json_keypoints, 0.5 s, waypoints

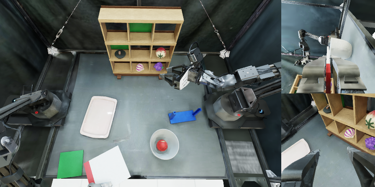R 101 -122 228, 50 79 -36, 75 -60 -28, 49. L -331 96 127, 28 -96 2, -10 -5 -99, 5. Camera -259 -7 723, 46 -1 -89, 1 -100 2
{"right": {"points": [40.9, -217.2, 270.7, 74.8, -101.6, 237.5, 126.6, -143.3, 217.9]}, "left": {"points": [-364.9, 210.8, 125.1, -332.3, 95.1, 114.8, -329.8, 96.3, 139.4]}}

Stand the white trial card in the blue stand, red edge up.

{"right": {"points": [43.9, -176.2, 257.4, 50.8, -58.7, 215.9, 100.4, -92.8, 183.8]}, "left": {"points": [-335.4, 138.3, 202.5, -315.1, 20.5, 187.4, -308.8, 20.9, 206.3]}}
